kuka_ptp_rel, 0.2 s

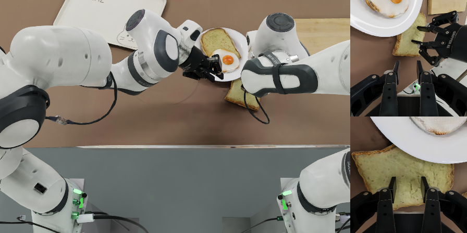R joints 19 -14 6 -158 3 147 -31, 355 -231 29, 3 3 -100, 81 -58 1, 40. L joints -36 2 -21 -132 -67 153 9, 335 -107 119, -5 -67 -74, -6 -74 67, 31. Camera -211 16 1063, 40 1 -92, 0 -100 -1

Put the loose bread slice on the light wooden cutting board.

R: PTP_REL {A1 0.00, A2 -0.03, A3 0.00, A4 -0.05, A5 0.01, A6 0.02, A7 -0.01}
R: GRIP(40.1)
L: GRIP(30.1)
